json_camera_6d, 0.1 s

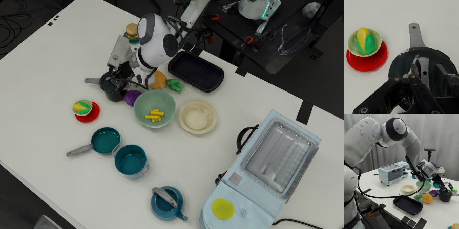R -240 -149 1058, -69 21 69, 22 -85 48, 30. Camera 981, 1 -46 -89
{"arm": {"position": [-0.240, -0.149, 1.058], "rotation": [-0.686, -0.483, -0.545, 0.220, -0.851, 0.477], "gripper": 0.030}}

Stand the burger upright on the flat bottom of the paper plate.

{"arm": {"position": [-0.240, -0.150, 1.058], "rotation": [-0.686, -0.483, -0.544, 0.221, -0.850, 0.478], "gripper": 0.030}}
